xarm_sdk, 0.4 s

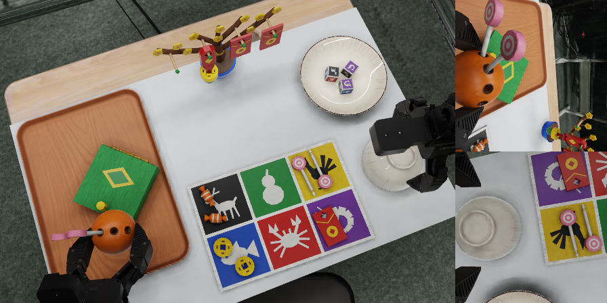R 360 -291 72, -1 0 -100, 99 15 -1, 104. L 221 232 102, 79 1 -61, 8 -99 8, 76. Camera 150 39 877, 26 0 -96, -1 -100 0
right.set_servo_cartesian([360.0, -291.4, 71.9, -179.3, -0.4, 98.6])
right.set_gripper_position(817)
left.set_servo_cartesian([221.2, 231.7, 102.1, 172.3, -52.1, 10.6])
left.set_gripper_position(597)

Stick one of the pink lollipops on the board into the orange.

right.set_servo_cartesian([363.2, -284.1, 111.8, -180.3, -0.2, 114.3])
right.set_gripper_position(242)
left.set_servo_cartesian([246.2, 184.6, 119.5, 167.6, -57.1, -1.6])
left.set_gripper_position(272)
